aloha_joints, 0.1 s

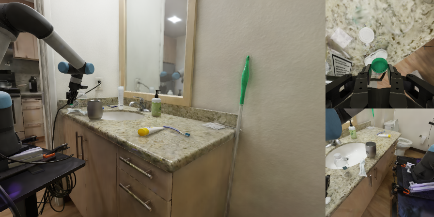R joints -180 -64 93 -115 -73 75, 613 204 66, -7 29 -95, -97 -25 -1, 29. Camera -440 -732 230, 97 20 -15, 21 -98 3
[-3.143, -1.120, 1.623, -2.000, -1.277, 1.309, 0.34]

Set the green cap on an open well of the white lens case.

[-3.147, -1.129, 1.643, -2.023, -1.264, 1.383, 0.00]
